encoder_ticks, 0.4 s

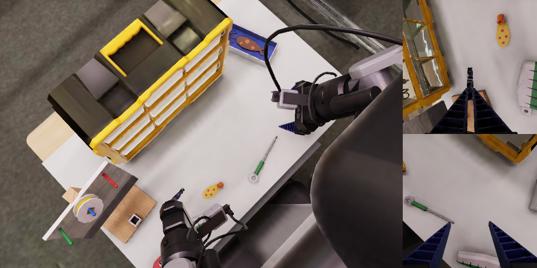R joints -4 -68 61 -113 -5 25 -52, 196 -236 95, 39 34 -86, 66 -75 0, 67. L joints -21 54 -84 -115 -24 48 91, 228 121 110, 48 -35 -81, -78 26 -57, 10. Camera 178 82 1016, 14 -14 -98, -71 -71 0
2005,1276,2741,763,1996,2335,1453,67,1807,2662,1096,734,1781,2589,3082,10

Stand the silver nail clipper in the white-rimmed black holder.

2005,1276,2741,763,1996,2335,1453,67,1714,2770,972,627,1798,2736,3424,0
